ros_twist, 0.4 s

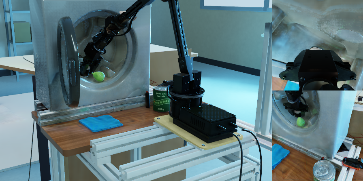R 385 141 145, 47 33 -82, 44 -89 -11, 35. Camera -687 568 392, 83 -49 -27, -51 -86 0

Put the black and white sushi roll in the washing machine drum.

twist: {linear: {x: 0.003, y: -0.015, z: -0.016}, angular: {x: -0.01, y: 0.04, z: 0.01}}
gripper: {position: 0.000}
